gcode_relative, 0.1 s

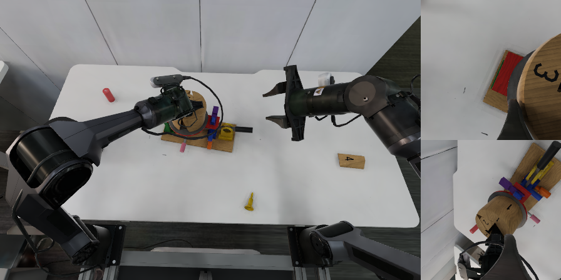R 300 -158 326, 45 48 -76, -79 -18 -58, 50. L 381 109 183, 49 19 -85, 26 -96 -6, 48. Camera -12 3 765, 44 -2 -90, 0 -100 2

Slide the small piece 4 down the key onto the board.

T1 G91 G1 X0.0 Y0.0 Z0.0 A0.0 B0.0 C0.0 S50.5
T2 G91 G1 X-1.1 Y-0.6 Z1.5 A0.0 B0.0 C0.0 S48.5
